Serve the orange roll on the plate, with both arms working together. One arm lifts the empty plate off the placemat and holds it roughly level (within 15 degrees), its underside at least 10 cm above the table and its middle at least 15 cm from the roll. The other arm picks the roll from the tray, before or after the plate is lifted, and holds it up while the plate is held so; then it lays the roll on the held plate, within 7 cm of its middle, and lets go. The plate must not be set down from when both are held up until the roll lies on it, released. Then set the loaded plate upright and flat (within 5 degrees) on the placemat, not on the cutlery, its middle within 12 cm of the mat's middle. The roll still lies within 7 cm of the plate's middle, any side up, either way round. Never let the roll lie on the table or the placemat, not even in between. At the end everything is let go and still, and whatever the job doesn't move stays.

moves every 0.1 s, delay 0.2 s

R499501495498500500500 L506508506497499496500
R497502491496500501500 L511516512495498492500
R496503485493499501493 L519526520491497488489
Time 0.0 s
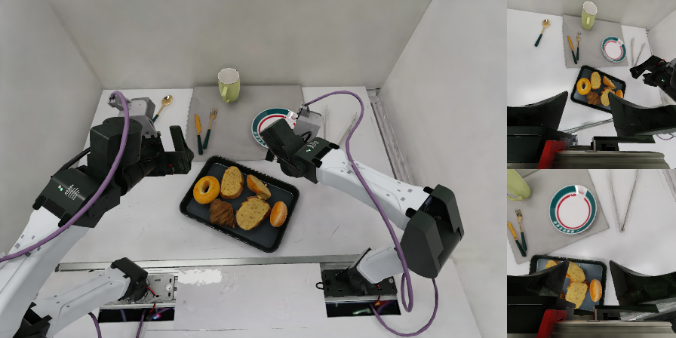C560 R530669362519565574594509468087 L455635342522550584596476489086

R494504480491499502493 L524529526490496483489
R493502479491499502495 L526522526492496482491
R491500478491500503495 L529520526493495479491
R490498478491500503495 L530518527494495478492
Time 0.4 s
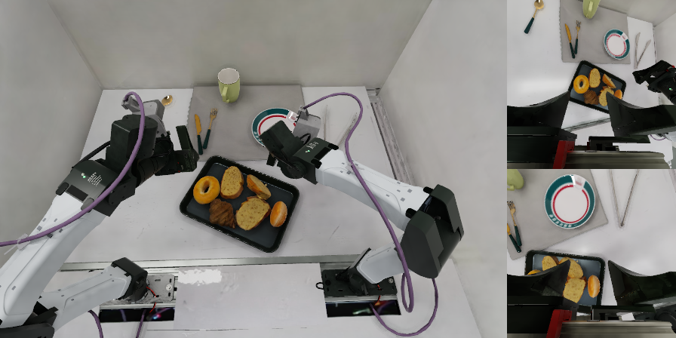C560 R530672358518570569595506470080 L459647348522559577595468498076

R490498479491501504500 L528516527495495479494
R491500477490501503494 L528518528494495479492
R492500475489501503494 L530518529493495478492
R492500476490501503500 L528515527494495479494
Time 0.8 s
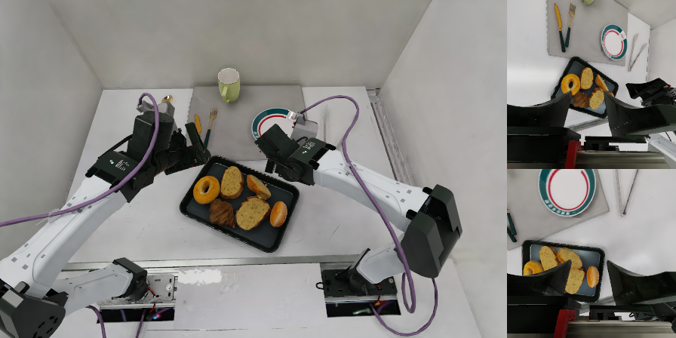C560 R528673352516576563595505470075 L465656354526563573589455507067

R492499475489501503494 L529518528493495478492
R492499475489501503495 L529518528493495478492
R492499476489501503500 L528516527494496479494
R491500475489500503495 L528518528493495479492
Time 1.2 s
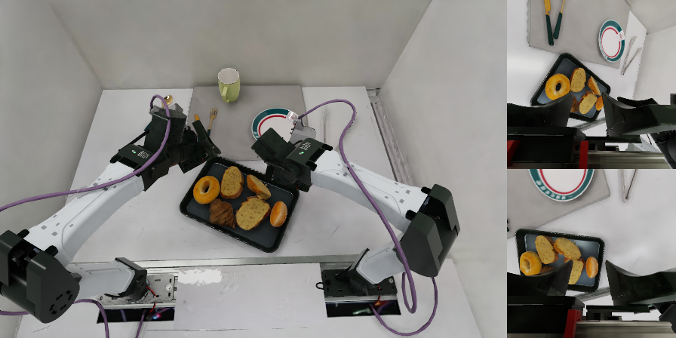C560 R526674346515582555595503470067 L472665361532566568580443517055

R491502474489501503495 L529518528493495478493
R492501476490501503500 L527515527494495479494
R492503477489501503494 L528516528494495479492
R493503479489501503494 L529516528494495479492
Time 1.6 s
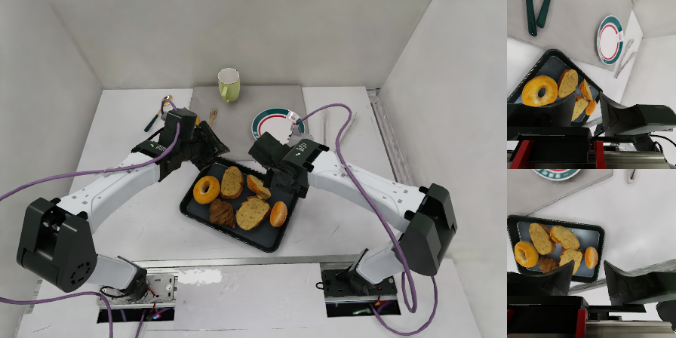C560 R524676339513587547596502471062 L479675368539568563570434528048

R493504481489501502495 L528515528494496479494
R494506482489500502500 L529515530493496478492
R494508484488500502500 L530511533494495478492
R495507486489500502500 L529503533496495479494
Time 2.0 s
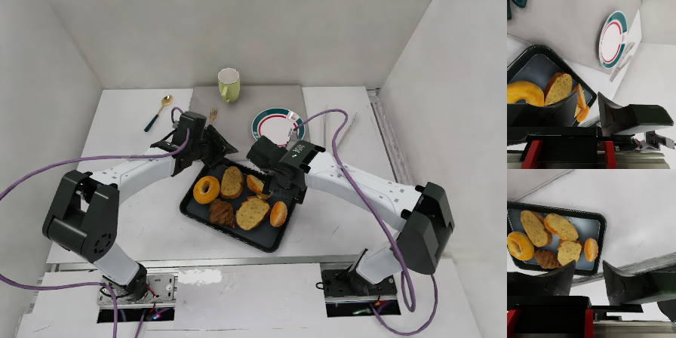C560 R522679334511592538596501471057 L485687373545569557558429540038

R497509488489500502500 L530499534500497483500
R499510490490500501500 L529496532503499487500
R500510492490500501500 L527496531505500490500
R502509494492500500500 L523494525505501492500
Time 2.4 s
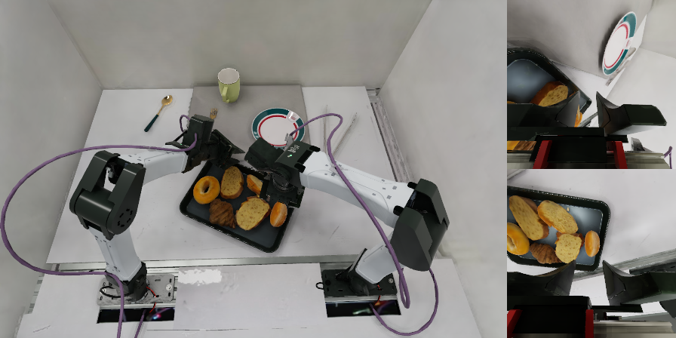C560 R520681331508595530596502472057 L491695381550568554547427548033

R503509494493500500500 L521493520505501494500
R504507495494499499500 L520492517505501494500
R504507496495500499500 L520491516505502495500
R503506497495500499500 L517492515505501495500
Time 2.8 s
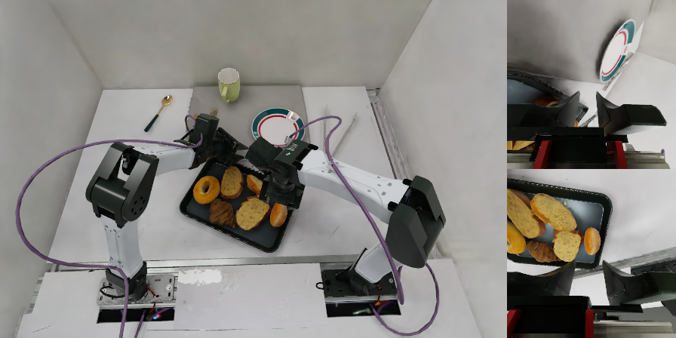C560 R520683330507597525596501471057 L494698386551566555545425549033

R502506497496500499500 L515492514504501496500
R502505498496499500500 L515491514504501496500
R502505498497499500500 L515491514505501496500
R503505498497500500500 L515491514505501496500
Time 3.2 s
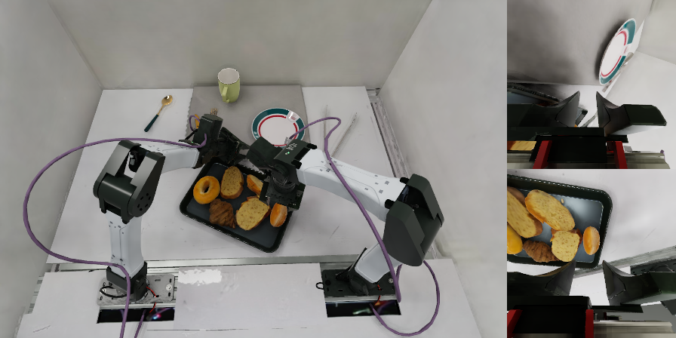C560 R520685330507597522596500471057 L496701387551566555545425548033

R503504498 L513491512504501496500
R503503498 L511489511504501496500
R502502499 L510486510504500496500
R502502498 L509486509504501496500
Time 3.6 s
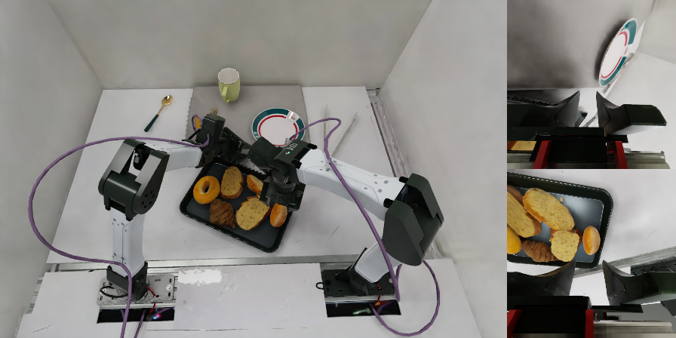C560 R520685330506598521596500471057 L498702389552566555545424548033

R502502498 L509486509504501497500
R503502498 L509486509504501497500
R503502498 L509486509504501497500
R503502498 L509487508504501497500
R502502498 L509488507504501497500
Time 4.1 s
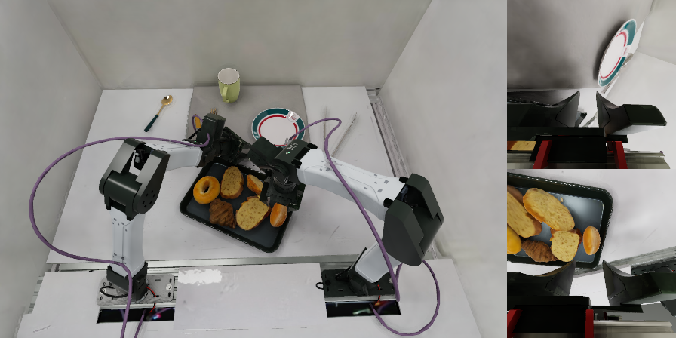C560 R520685330506598521596500471057 L498702389552565555544424548033

R502502499 L509488507504501497500
R502502499 L508488507504501497500
R502502499 L508488507504501497500
R502501499 L508488507504501497500
R502501499 L508488507504501497500
R502501499 L508488507504500497500
R502501499 L508488507503501497500
R502501499 L507490506503500497500
R502501499 L504493505
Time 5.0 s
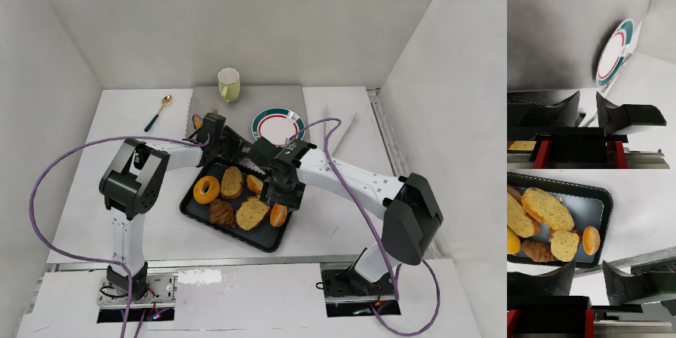C560 R520686330506598520596500471057 L499700390553563556544423546033

R502501498 L503496503
R502501498 L503497502
R501500498 L503497502
L503498501
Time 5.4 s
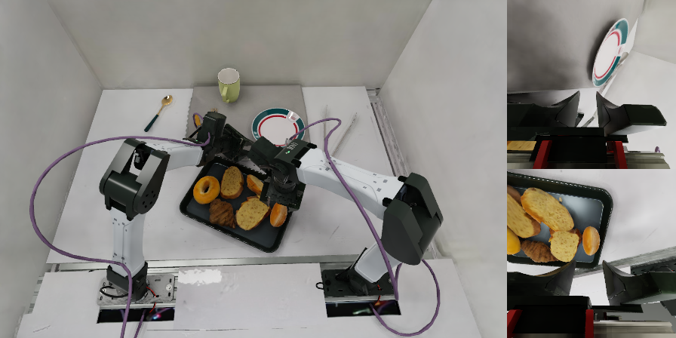C560 R521686330506598520596500471057 L499699391553562557543422545033

L503498501
L503498501
L502498501
L502498501
R500511499 L509503506
R501522499 L515508510
R501532499499501500500 L521513515
R499535502 L523515516
R495530506501501502495 L520512517
R494526508502501503495 L518507518
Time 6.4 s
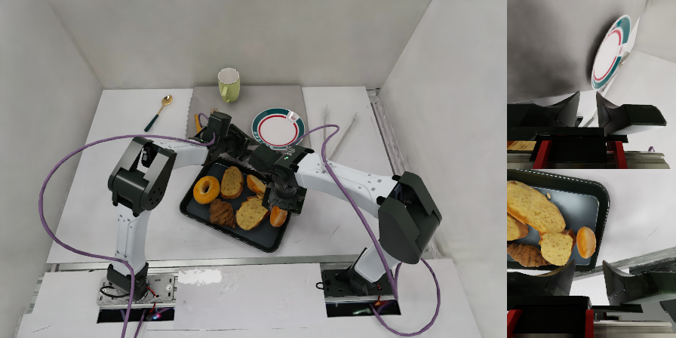C560 R523694328510598516596495471057 L505703393555562556543422545033

R493520509503501503500 L515504519
R494517508503500503500 L514503519
R495515507503500503500 L512505517
R496515507502500503500 L511508515
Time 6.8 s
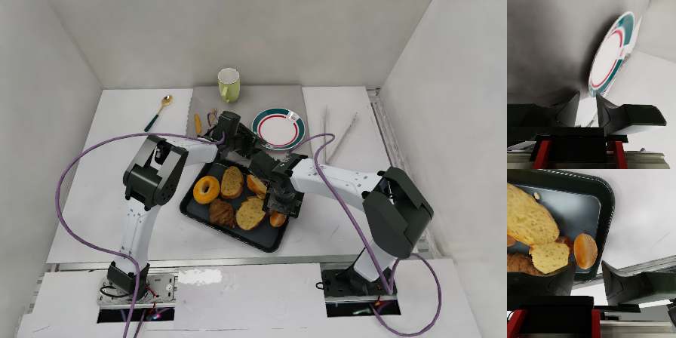C560 R522702329509598516595496470053 L511705398556560557542420543033

R497510506502500502500 L505510508498499502482
R497506505 L500511502497499502482
R497502504502500502460 L497509498497499502472
R498501503502500501460 L497504499498499502484
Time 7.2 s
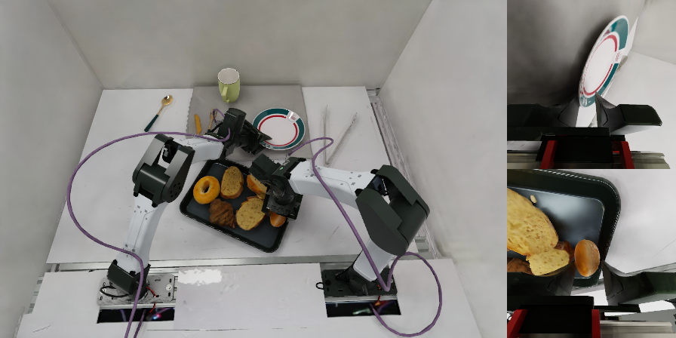C560 R522705329508598517595497470053 L514707402556560557542420543016

R499501502501500501460 L497503499499499501491
R499500502501500501460 L496507496497499503492
R499500502501500501460 L496508496497499503492
R499500502501500501460 L495508497497499503492
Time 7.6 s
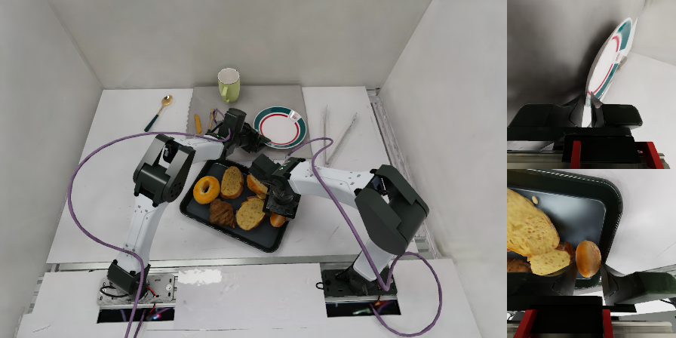C560 R522705330508598517595498470045 L515707402556559558540419543009

R499488502 L495500496500499500492
R499477503 L495493497503499498492
R499464503 L495485496506499495492
R498451505 L494475496508499493492
R498441506507495504490 L493461496507500494492
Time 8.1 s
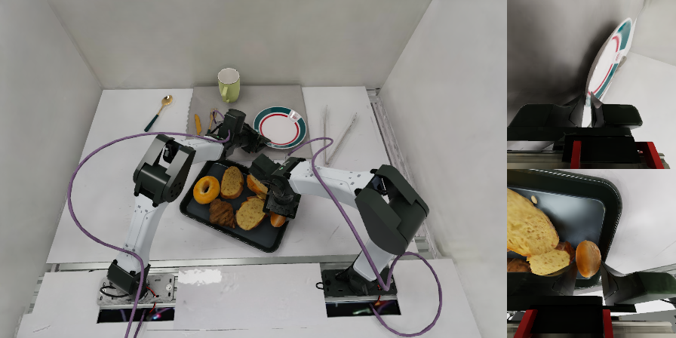C560 R522704330509598517595496470045 L514707402557557559539418542009

R500436505511490505490 L494448497507500495492
R504434504514486505490 L495438496506501496493
R505433506517483504490 L494430495506501496493
R505430511519482504490 L492424491507502496493
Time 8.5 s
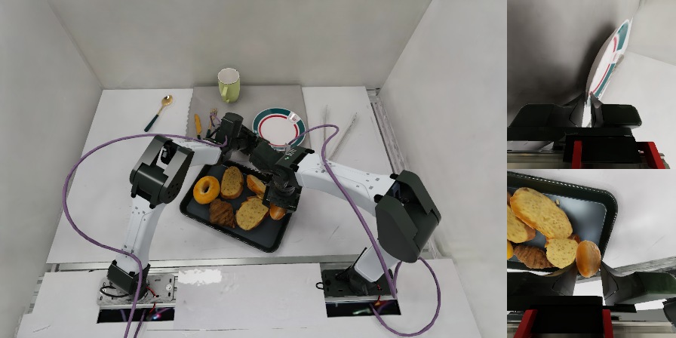C560 R521689331502597523597504476045 L513704400558555560537417541008

R505429512520481503490 L491423486507502496493
R507430516521481503490 L488430479506502496493
R508432519522481503490 L486437475505502497493
R511439523522481503490 L485444471504502497493
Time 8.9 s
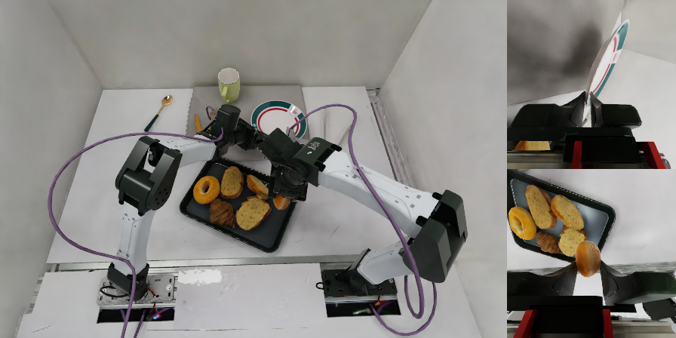C560 R521671334491593537599512494045 L511689396558553561536415539008

R513444527522481503490 L486448469504502497493
R513452529520483504490 L487450469504502497493
R507457529519484506490 L488452470504503497493
R498465522515487506490 L492460479505502497493
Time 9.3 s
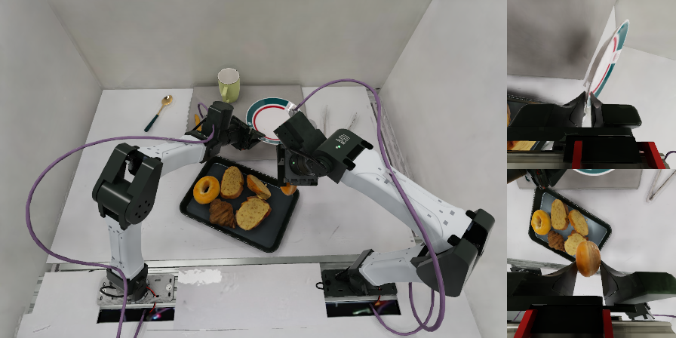C560 R526658339483586548598513512045 L507680388558554561536416540008

R492471515512490506490 L496468487505502497493
R490474510510493506490 L499476493504502497493
R490476509509496507490 L499481495504502497493
R491477508509498507490 L500481496504502497493
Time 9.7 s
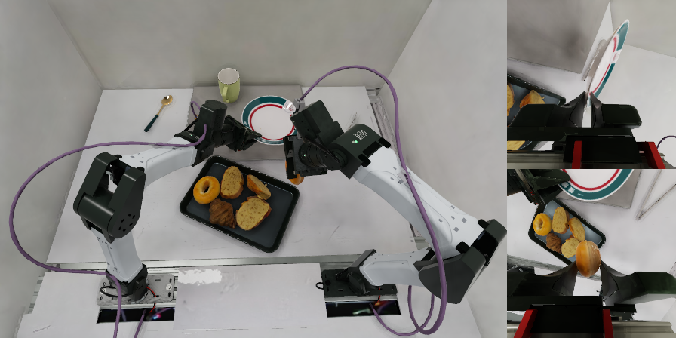C560 R528655343478583551597512522045 L505674384558553561536415539008

R491476509508499507490 L500480496505502497493
R491477508508499507490 L500479497505502497493
R492477508508499507490 L500479497505502497493
R492477508508499507490 L500479496505502497493
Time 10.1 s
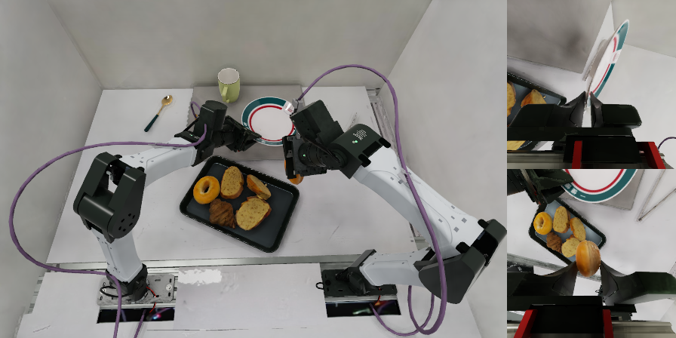C560 R528655343477583551596512524045 L505675384558554561536416540008

R492477508508499507490 L500479497505502497493
R492477508508499507490 L500479497505502497493
R492477508508499507490 L500479497505502497493
R493479507508500506490 L500479497505502497493
R494482506506500505490 L500479497505502497493
R495484506506500505490 L500479497505502497493
R495484506506500504490 L501481498505502497493
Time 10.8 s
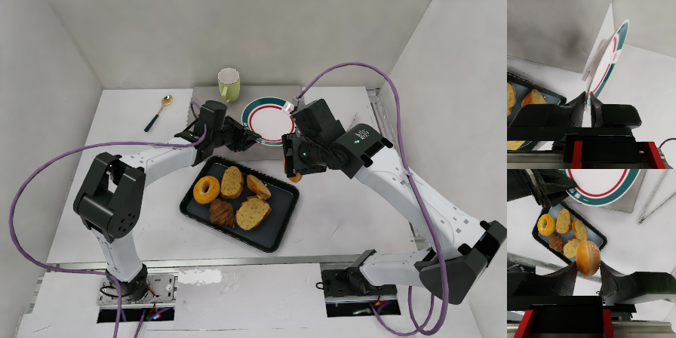C560 R527653343475582552596513524045 L504674383558554561536416540008

R495485505506500504490 L502486499504501498493
R495485505505500504490 L502495500
R496485506505500504490
R496485506505500504490 L500502502
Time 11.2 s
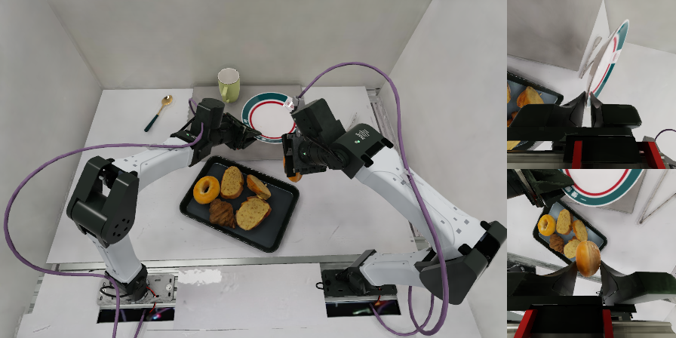C560 R527653344475582552596513524045 L505669382560550562535414536008

R495485505505500504490 L500501502
R495485505505500504490 L501501503
R495485505505500504490 L501500503
R495486505505500504490 L501500503
R495486505505500504490 L501500503
R496487504505500504490 L501500503
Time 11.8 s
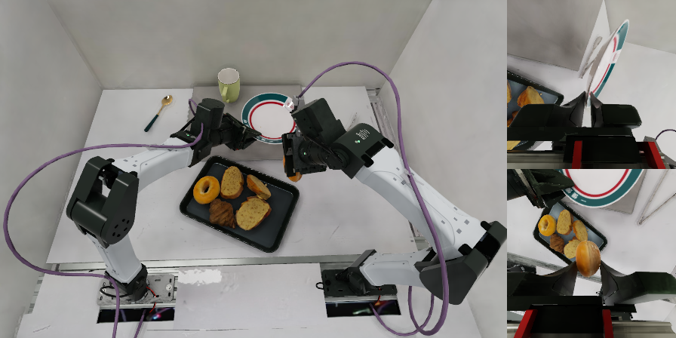C560 R527653344475581553596514525045 L504670382560551562535414537008

R497489504504500503490 L501500503
R497489504504500503490 L501500503
R497489503504500503490 L501500503
R497489503504500503490 L501500503
R497490503504500503490 L500501502
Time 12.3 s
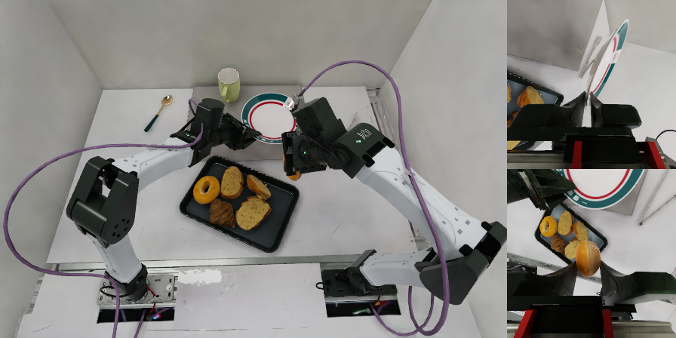C560 R527652344474581553596514525045 L505669382560550562535413536008

R497490503504500503490 L500502502
R497490503504500503490 L500503501
R497490503504500503490 L500503501
R497490503504500503490 L500503501
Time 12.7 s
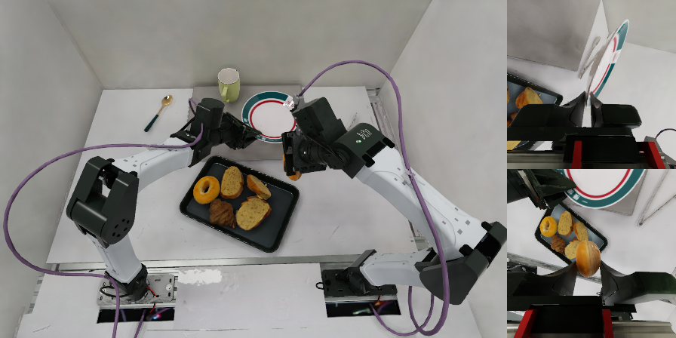C560 R527652344474581553596514525044 L505669383561549562534413535008

R498491503503500503490 L499503501
R498493503502500502490 L500503501
R499496502 L500503501
R499498501 L500503501
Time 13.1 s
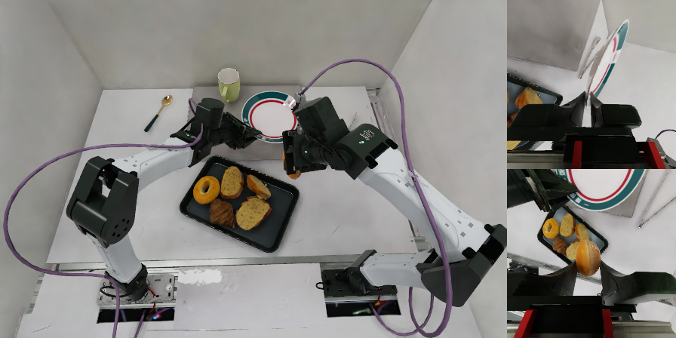C560 R526650345473578556596516525044 L505669383561549562534413535008

L500503501
L499503501
R496501515 L499503500
R494501530 L499503498498500501493
R493502531 L499503498
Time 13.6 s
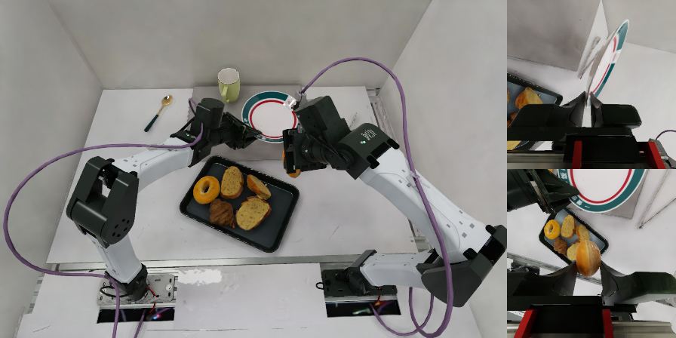C560 R526649345472578556595516525044 L505669383561549562534413535008

R492507537 L499503498
R491509537 L499503498
R490506544 L499503498
R491505537 L499503498
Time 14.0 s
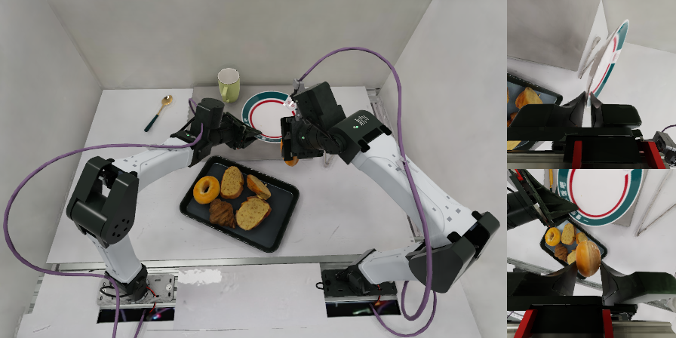C560 R525649355472578556596516524044 L505669383561549562534413535008

R491508536 L499503498
R490509536 L499501499
R490509544
R492511537
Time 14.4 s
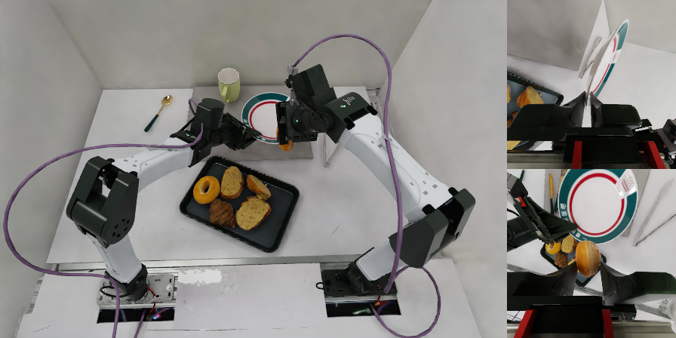C560 R522649367472577557596516525044 L504670382560551562535414537008

R493517534
R493520533
R492520536
R492528538 L501498500
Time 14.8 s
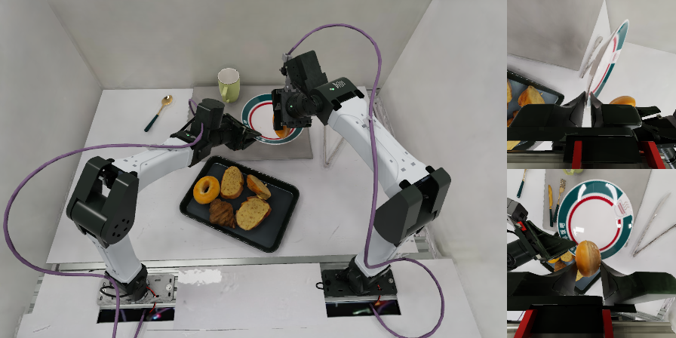C560 R520651379472578557596516525044 L504670382560551561535414537008

R493535535 L501498500
R494533528 L501498500
R494529524 L500498501
R494524521 L500498501
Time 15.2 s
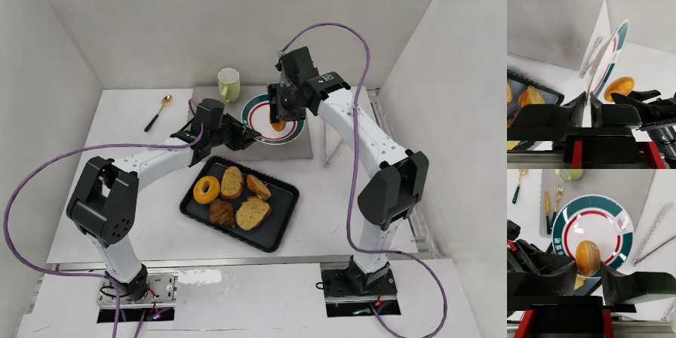C560 R519660389473579556596515524044 L504670382560551561535414537008

R495520519
R496521517 L501498500
R497517513 L501498500
R498513509 L501498501
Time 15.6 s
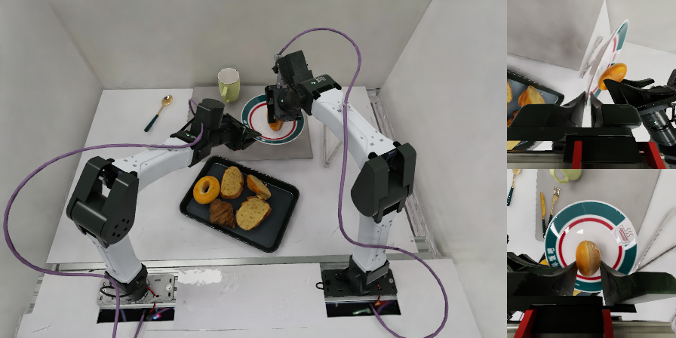C560 R518665394473578556596516525044 L504670382560551561535414537008

R499512505499500500525 L501496502
R499511503499500500525 L501496502
R500512503498500500524 L501496502
R500513501 L501496502
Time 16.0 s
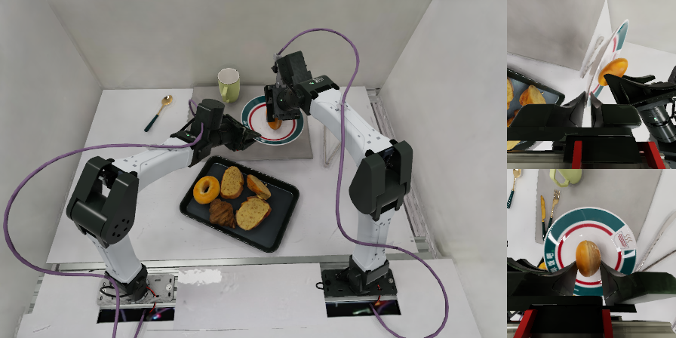C560 R517665396472577558595516525066 L504671382560552561536415538008

R501514500497500499500 L501496502
R501514500497500499500 L501496502
R501514500497500499500 L501496502
R504503494497500499500 L501496501
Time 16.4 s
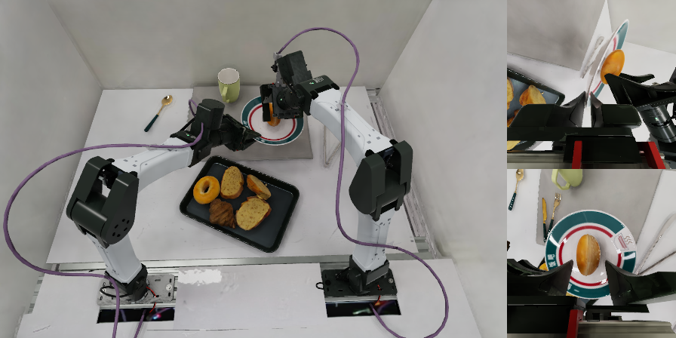C560 R517664396472576558595516525068 L504671382560552561536415538008

R507492488496500499500 L501496501
R511480480496500499500 L501496501
R515468474497500499500 L501496502
R518461466 L501496502
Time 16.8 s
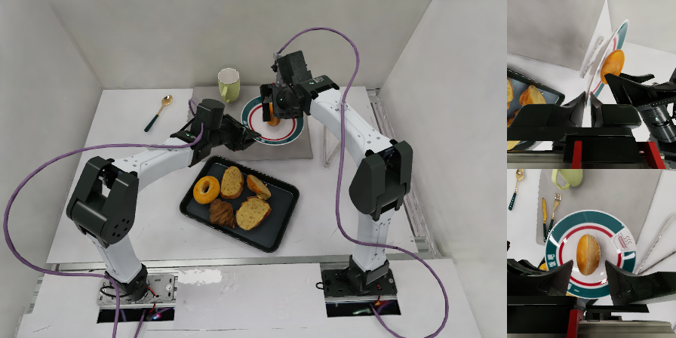C560 R517664395472577557596516525068 L504671382560552561536415538008

R521456460 L501496502
R518464465 L501496501
R520475462 L500502509
R522487459495500498500 L499507516
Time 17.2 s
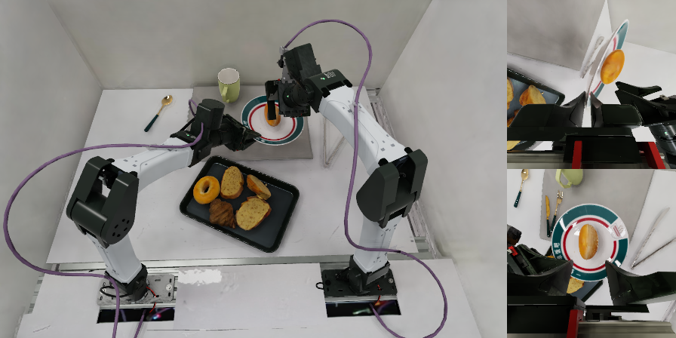C560 R521651388471575559595516525068 L504671382560552561536415538008

R524494453493500497500 L499511523501500500493
R525495451493500497500 L498520534
R524494451494500498500 L495527542499499501493
R520498461495499498500 L496526535
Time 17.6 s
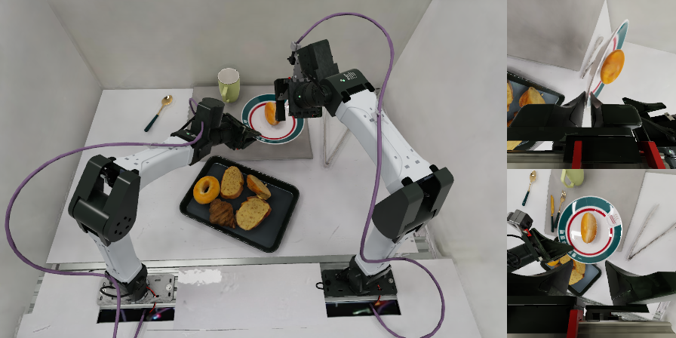C560 R526645379471575560595516525068 L504672385560552561536414537008

R514505473494499498500 L496527535
R509511484494499498500 L496527534499500501493
R505516489493500497500 L499522530
R504517490493500497500 L497527531
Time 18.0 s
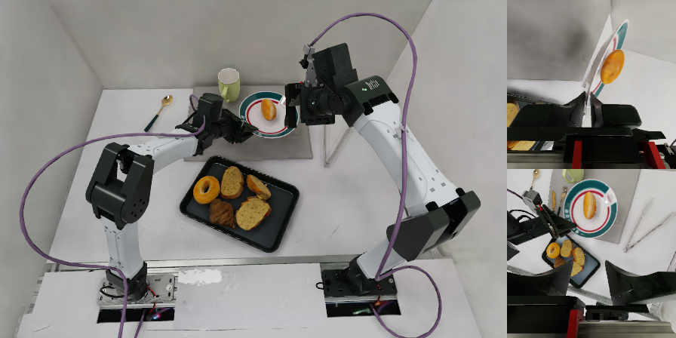C560 R530640371471574561595517526068 L502679396558554561536416539008

R504514490494500497500 L496533531
R503514490494500498500 L498529527499501501493
R503514490494500498500 L499534525
R503514490494499498500 L500537521
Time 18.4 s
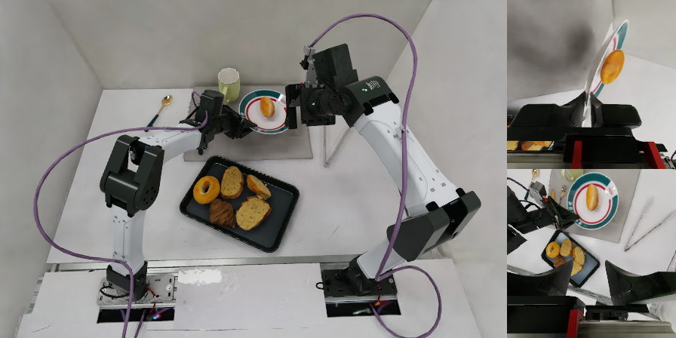C560 R530640371471574560595517525068 L501686404558554561537416540008

R503514490494500498500 L501529515
R503513491494500498500 L502532511
R503513491494500498500 L501531508
R503513491494500498500 L502528509
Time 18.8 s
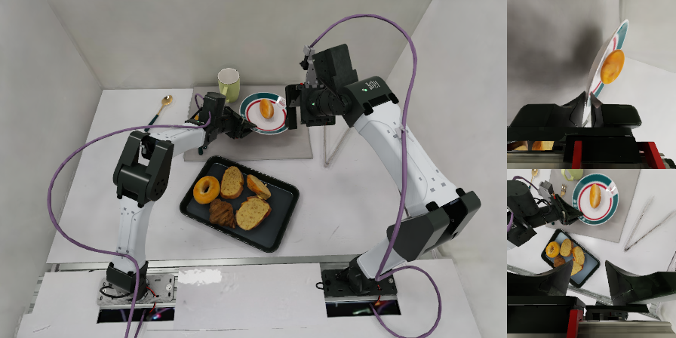C560 R530641371471574560595517525068 L501695408557556560538417541008

R503513491494500498500 L502523507
R503513491494500498500 L501522506
R503513491494500498500 L501519505
R503513491494500498500 L502518505
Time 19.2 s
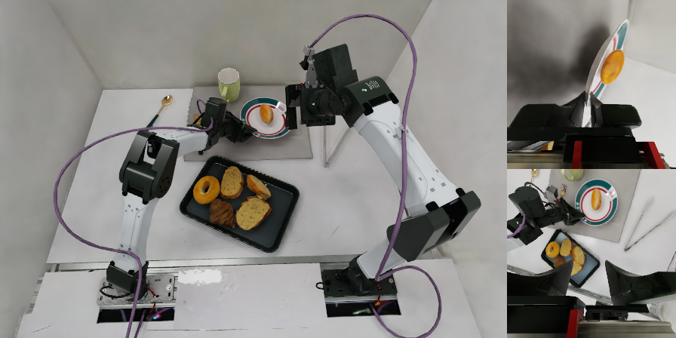C560 R530641371471574560595517525068 L502701409557556560538417541008

R503512491495500498500 L501520504
R502509493496500498500 L501521503
R501505496 L501522502
L500521502
